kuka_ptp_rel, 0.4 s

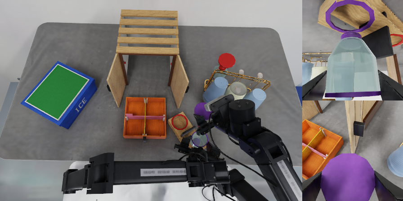R joints 23 50 56 -49 -7 -5, 239 -186 220, 59 37 -71, 50 -86 -3, 66. L joints -86 125 105 -48 -45 120, 159 -184 123, 71 -22 -67, 29 96 0, 63. Camera 1 1 855, 40 0 -92, 2 -100 1

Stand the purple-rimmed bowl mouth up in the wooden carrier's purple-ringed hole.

R: GRIP(40.4)
L: PTP_REL {A1 -0.05, A2 0.03, A3 -0.04, A4 0.06, A5 -0.01, A6 -0.04}
L: GRIP(39.8)
